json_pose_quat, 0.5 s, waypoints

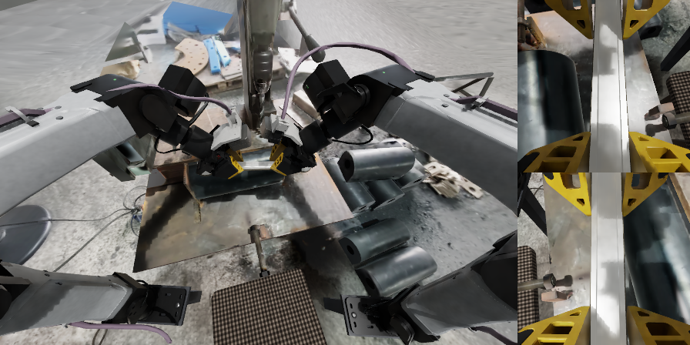R 297 -12 240, -8 69 -72, 100 9 -2, 21. L 289 76 237, 5 -69 -72, -100 -9 2, 21. Camera 45 16 560, 57 3 -82, 4 -100 0
{"right": {"position": [0.297, -0.012, 0.240], "rotation": [0.285, -0.629, -0.680, -0.247], "gripper": 0.021}, "left": {"position": [0.289, 0.076, 0.237], "rotation": [0.258, 0.687, -0.623, 0.271], "gripper": 0.021}}

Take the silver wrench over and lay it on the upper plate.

{"right": {"position": [0.296, -0.012, 0.241], "rotation": [0.290, -0.628, -0.680, -0.243], "gripper": 0.050}, "left": {"position": [0.289, 0.077, 0.238], "rotation": [0.255, 0.686, -0.625, 0.273], "gripper": 0.000}}
